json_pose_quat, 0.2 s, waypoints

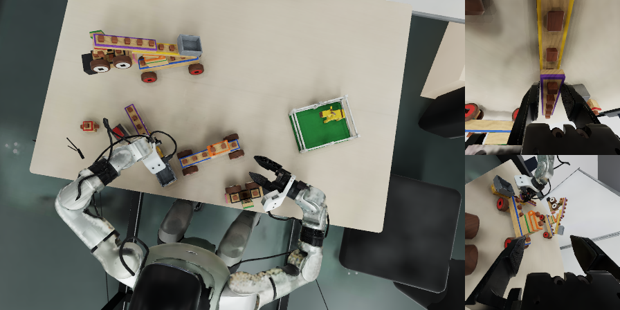R 305 -107 184, 27 94 -21, 55 2 83, 71. L 301 237 40, 17 19 -97, -68 73 2, 31. Camera 268 -50 935, 7 1 -100, 25 -97 0
{"right": {"position": [0.305, -0.107, 0.184], "rotation": [0.084, -0.316, -0.711, -0.623], "gripper": 0.071}, "left": {"position": [0.301, 0.237, 0.040], "rotation": [0.114, -0.364, 0.923, 0.057], "gripper": 0.031}}

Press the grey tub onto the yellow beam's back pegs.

{"right": {"position": [0.305, -0.108, 0.184], "rotation": [0.085, -0.319, -0.710, -0.622], "gripper": 0.072}, "left": {"position": [0.303, 0.237, 0.040], "rotation": [0.113, -0.371, 0.920, 0.054], "gripper": 0.000}}
